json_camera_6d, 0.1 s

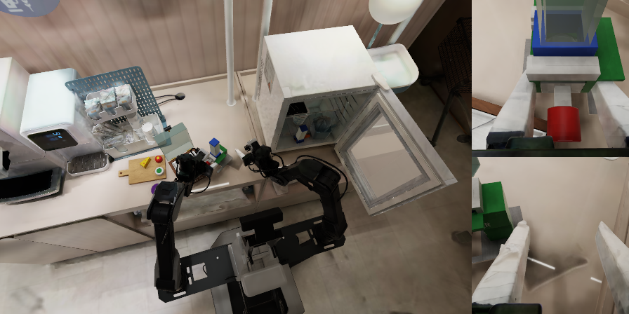R 34 -46 1113, -52 -49 70, 82 -52 25, 56. L -107 11 1130, 55 -40 73, 78 56 -28, 48. Camera 1136, 0 -43 -90
{"right": {"position": [0.034, -0.046, 1.113], "rotation": [-0.244, -0.697, -0.674, 0.816, -0.523, 0.246], "gripper": 0.056}, "left": {"position": [-0.107, 0.011, 1.130], "rotation": [0.298, -0.725, -0.621, 0.779, 0.561, -0.281], "gripper": 0.048}}

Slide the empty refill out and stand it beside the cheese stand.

{"right": {"position": [0.028, -0.044, 1.114], "rotation": [-0.252, -0.697, -0.672, 0.807, -0.534, 0.251], "gripper": 0.056}, "left": {"position": [-0.060, -0.032, 1.159], "rotation": [0.331, -0.657, -0.677, 0.672, 0.668, -0.320], "gripper": 0.030}}
